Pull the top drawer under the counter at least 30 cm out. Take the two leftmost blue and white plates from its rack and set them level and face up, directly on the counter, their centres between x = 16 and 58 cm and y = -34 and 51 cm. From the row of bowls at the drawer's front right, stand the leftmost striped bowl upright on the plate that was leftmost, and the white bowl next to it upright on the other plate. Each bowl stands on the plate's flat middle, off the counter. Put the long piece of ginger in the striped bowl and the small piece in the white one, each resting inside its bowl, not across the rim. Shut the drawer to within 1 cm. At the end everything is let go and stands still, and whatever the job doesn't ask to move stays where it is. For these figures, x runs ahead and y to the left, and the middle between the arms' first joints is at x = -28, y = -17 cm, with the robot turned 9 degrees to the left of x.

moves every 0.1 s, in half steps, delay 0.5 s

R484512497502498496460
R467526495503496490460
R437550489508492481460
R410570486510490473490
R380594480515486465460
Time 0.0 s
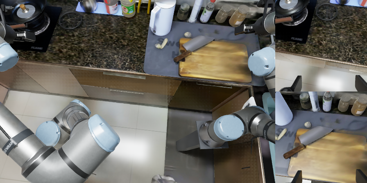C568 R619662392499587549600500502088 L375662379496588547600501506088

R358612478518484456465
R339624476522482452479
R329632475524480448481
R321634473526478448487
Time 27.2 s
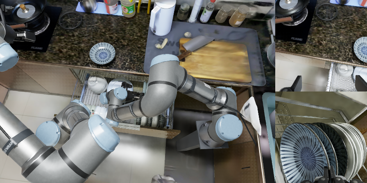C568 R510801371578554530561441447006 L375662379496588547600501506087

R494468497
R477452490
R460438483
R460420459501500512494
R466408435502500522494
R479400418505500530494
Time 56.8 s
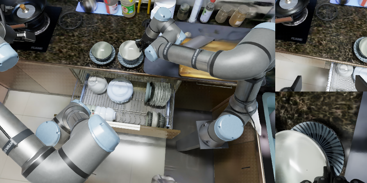C568 R503739421467594500594533506007 L375662379496588547600501506087

R498520500
R498538500
R498554500
R500566500
R500562500
R500556500
R502540498
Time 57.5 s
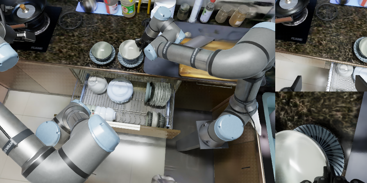C568 R503740422467594500594533506007 L375662379496588547600501506087

R502526498
R502516498500500500515
R502510498500500500515
R500506500500500500515
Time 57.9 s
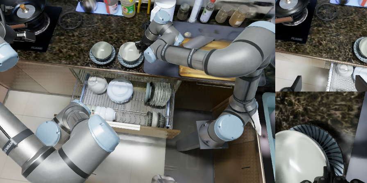C568 R503746422467594500594533506007 L375662379496588547600501506087

R500504500500500498515
R502504500500500498511
R502504500
hold
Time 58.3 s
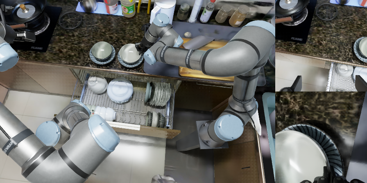C568 R503750422467594500594533506007 L375662379496588547600501506087

hold
hold
R506482497
R512464499
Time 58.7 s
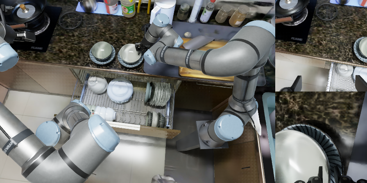C568 R503750422467594500594533506022 L375662379496588547600501506087

R528432504502504498500
R543406510506508495500
R576396538515526485521
R604394561524542472521
R626434587533558461521
R642472606538568455521
R644518608538570455512
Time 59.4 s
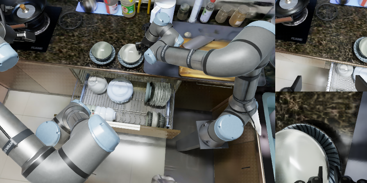C568 R505746422468595500595532505022 L375662379496588547600501506087

R642552606538568457500
R635570595535560459500
R626580585531556463500
R606570569525544470500
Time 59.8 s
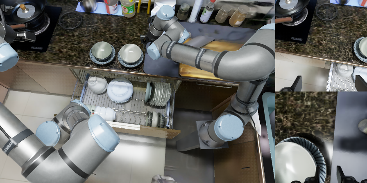C568 R517736430481597514598520490044 L375662379496588547600501506087

R587560555520536476500
R559542535513524485500
R538526521507514491500
R521514510504508496500
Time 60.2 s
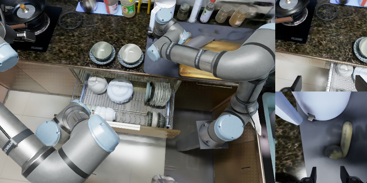C568 R532741441503596529595507469043 L375662379496588547600501506087

R512508505
R506504501
R504504500
hold
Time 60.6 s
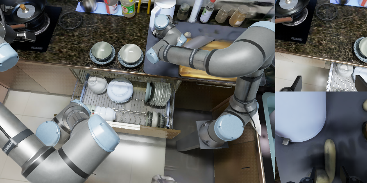C568 R543748449519591537589500454043 L375662379496588547600501506087

hold
hold
R507516507
R512532517500498500500
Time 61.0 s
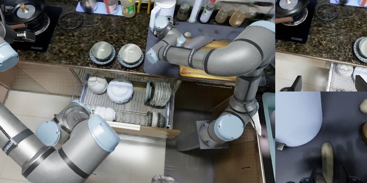C568 R544749449520591537588500452043 L375662379496588547600501506087

R512546521
R512556521
R509558515
R505556510
R504542504
R502528502
R502516500500498500460
R500508500500500500460
